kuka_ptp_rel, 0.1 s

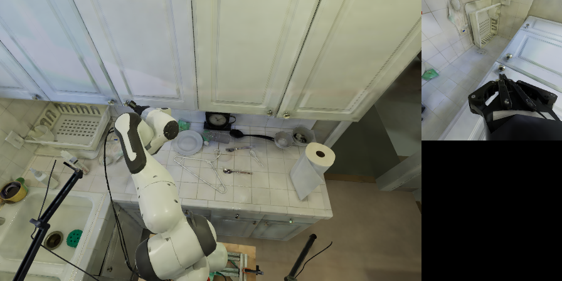R joints 7 -16 24 -121 74 159 -6, 556 356 540, 61 70 -38, -6 52 85, 1. Camera -102 -74 1291, 56 6 -82, 11 -99 0

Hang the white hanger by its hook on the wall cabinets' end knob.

PTP_REL {A1 -0.56, A2 -0.57, A3 0.03, A4 -1.14, A5 -1.15, A6 -0.49, A7 1.10}
GRIP(1.0)
